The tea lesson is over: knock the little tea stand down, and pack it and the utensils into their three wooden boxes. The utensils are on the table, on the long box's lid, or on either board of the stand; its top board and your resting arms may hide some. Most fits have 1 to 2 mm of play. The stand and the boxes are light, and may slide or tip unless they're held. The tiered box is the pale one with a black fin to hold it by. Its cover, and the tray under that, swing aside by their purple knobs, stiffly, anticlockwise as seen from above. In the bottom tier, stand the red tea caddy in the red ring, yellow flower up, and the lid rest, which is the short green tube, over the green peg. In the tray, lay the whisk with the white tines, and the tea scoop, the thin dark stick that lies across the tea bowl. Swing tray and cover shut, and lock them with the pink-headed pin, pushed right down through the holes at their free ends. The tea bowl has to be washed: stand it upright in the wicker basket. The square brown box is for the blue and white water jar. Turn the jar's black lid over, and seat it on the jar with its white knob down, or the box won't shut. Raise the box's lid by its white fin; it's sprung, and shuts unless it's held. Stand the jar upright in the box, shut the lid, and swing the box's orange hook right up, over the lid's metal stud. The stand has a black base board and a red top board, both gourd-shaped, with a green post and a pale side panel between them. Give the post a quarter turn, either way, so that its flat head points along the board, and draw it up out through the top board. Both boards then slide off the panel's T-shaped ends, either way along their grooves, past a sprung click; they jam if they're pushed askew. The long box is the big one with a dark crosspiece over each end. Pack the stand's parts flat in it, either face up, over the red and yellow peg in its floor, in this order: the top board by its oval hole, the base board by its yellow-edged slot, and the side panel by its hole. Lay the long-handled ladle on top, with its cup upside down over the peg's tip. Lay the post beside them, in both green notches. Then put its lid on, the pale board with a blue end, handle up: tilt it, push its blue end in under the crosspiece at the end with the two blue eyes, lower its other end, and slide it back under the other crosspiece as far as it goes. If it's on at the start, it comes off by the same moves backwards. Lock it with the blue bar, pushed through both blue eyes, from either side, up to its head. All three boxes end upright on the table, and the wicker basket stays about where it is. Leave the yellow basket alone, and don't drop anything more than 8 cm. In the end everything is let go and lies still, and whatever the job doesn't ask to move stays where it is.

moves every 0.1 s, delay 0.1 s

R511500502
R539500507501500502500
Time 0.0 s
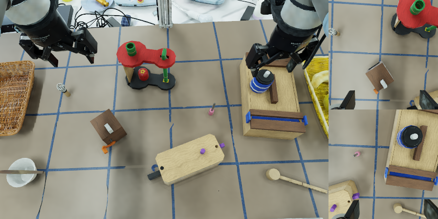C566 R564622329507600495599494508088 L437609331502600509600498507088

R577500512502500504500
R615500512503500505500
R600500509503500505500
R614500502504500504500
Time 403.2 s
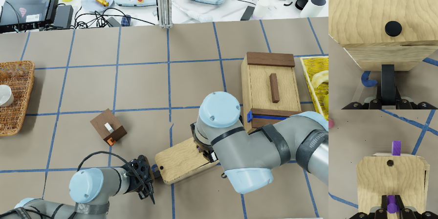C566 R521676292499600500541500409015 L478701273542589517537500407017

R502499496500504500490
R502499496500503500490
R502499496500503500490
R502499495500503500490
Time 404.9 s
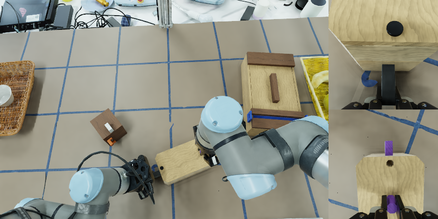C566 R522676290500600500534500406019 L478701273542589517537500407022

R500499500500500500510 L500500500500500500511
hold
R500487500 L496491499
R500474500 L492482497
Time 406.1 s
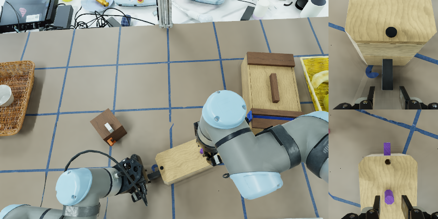C566 R523670290500600500534500406034 L474693272542589517537500407037

L499489500
L500490500
L500490500
L501491500
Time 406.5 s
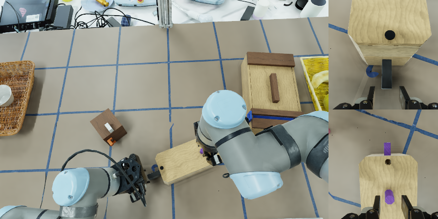C566 R523670290500600500534500406034 L474691271542589517537500407037

L501492500
L501493500
L501493500
L501494500
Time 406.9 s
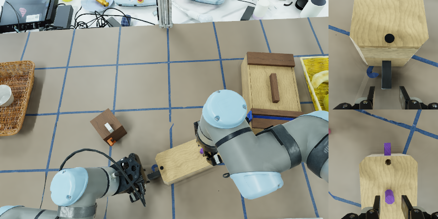C566 R523670290500600500534500406034 L474689271542589517537500407037

L501494500
L500495500
L500495500
L500495500
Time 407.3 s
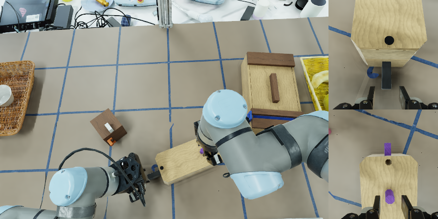C566 R523669290500600500534500406034 L474688271542589517537500407037

L501495500
L501495500
L501495500
L501495500
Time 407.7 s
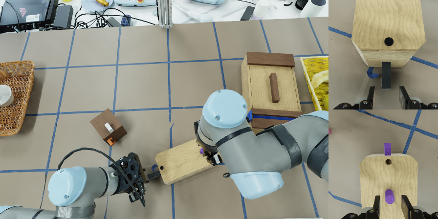C566 R523669290500600500534500406034 L474687271542589517537500407037

L501495500
L501496500
L500497500
L500498500
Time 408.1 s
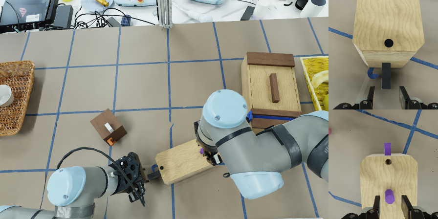C566 R523669290500600500534500406034 L474686271542589517537500407037

hold
hold
L505481513503497495500
L515434542509489486500
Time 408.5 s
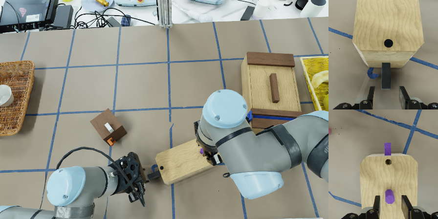C566 R523670290500600500534500406034 L474685271542589517537500407037

L523369570516482473500
L521378564515483475500
L515402547511487480500
L515368544514487475500
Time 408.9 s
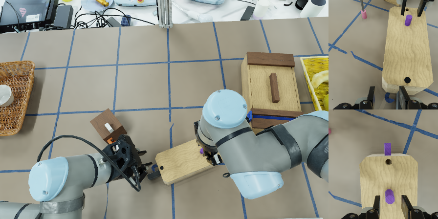C566 R523670290500600500534500406034 L478664284553579531548502412037

L510397530511490481500
L511362527514489476500
L508392517511492482500
L507398510510494483500
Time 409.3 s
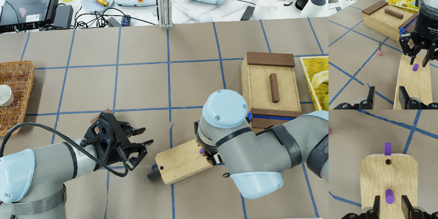C566 R523670290500600500534500406034 L481636293562565544556502417037

L505430504507496488500
L503455501504498493500
L502475500502499496500
L501487500
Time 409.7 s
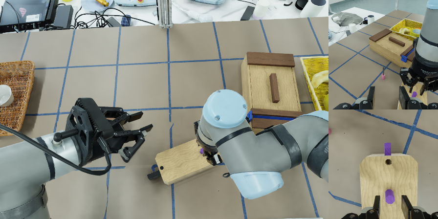C566 R523670290500600500534500406034 L482617295567555550560501420037

L501494500
L501497500
hold
hold
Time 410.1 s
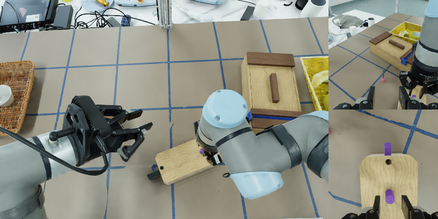C566 R523670290500600500534500406034 L482615295567554551560501420037

hold
R504485513503496494500
R508470526507491488500
R507470526507491488500
R506476521505493490500
R503485513503496494500
